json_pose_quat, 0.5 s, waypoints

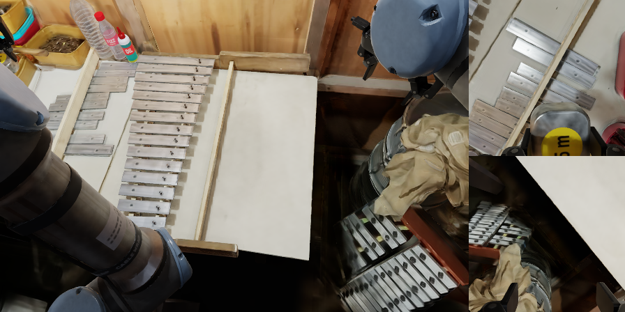R 463 -177 335, 0 0 -100, 64 77 0, 77. L 501 683 278, 0 0 -100, -58 82 0, 56. Camera 81 7 771, 43 13 -89, 16 -98 -7
{"right": {"position": [0.463, -0.177, 0.335], "rotation": [0.003, 0.339, 0.941, -0.001], "gripper": 0.077}, "left": {"position": [0.501, 0.683, 0.278], "rotation": [0.001, -0.303, 0.953, -0.002], "gripper": 0.056}}

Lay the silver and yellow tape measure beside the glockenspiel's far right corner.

{"right": {"position": [0.463, -0.177, 0.334], "gripper": 0.078}, "left": {"position": [0.632, 0.542, 0.222], "rotation": [-0.006, -0.175, 0.985, 0.010], "gripper": 0.017}}
